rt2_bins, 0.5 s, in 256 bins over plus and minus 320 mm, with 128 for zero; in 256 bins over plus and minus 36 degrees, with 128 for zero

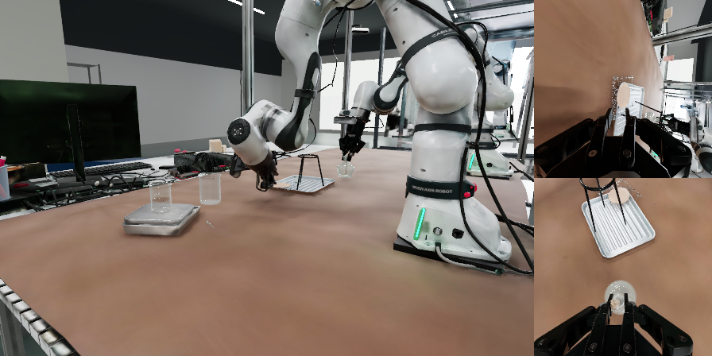R 452 -45 90, 10 32 -94, 94 -33 -1, 24. L 533 402 66, 25 -81 -53, 16 -50 85, 30. Camera -121 1322 310, 58 -78 -21, -80 -60 0

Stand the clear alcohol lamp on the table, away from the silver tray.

0 128 128 128 128 128 128 255 128 128 128 128 128 128 169
